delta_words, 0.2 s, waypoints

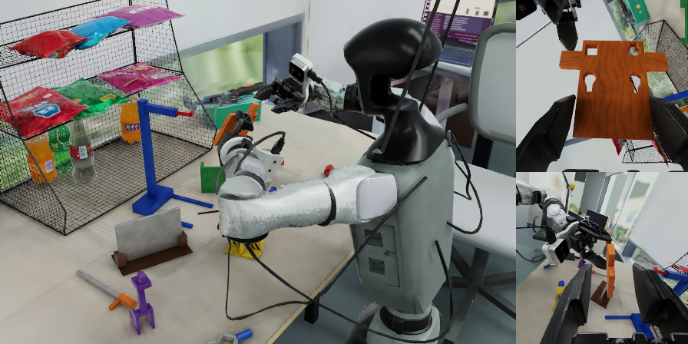R 18 439 1071, -60 -7 -79, -73 -34 59, 42. L -49 463 994, -16 -3 99, -46 88 -5, 70. Camera 710, 0 49 87, 100 0 0

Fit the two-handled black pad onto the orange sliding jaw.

R left 16 near 18 tipnear 1 cw 2 tipleft 1 close 18 L down 1 tipaway 0 close 41
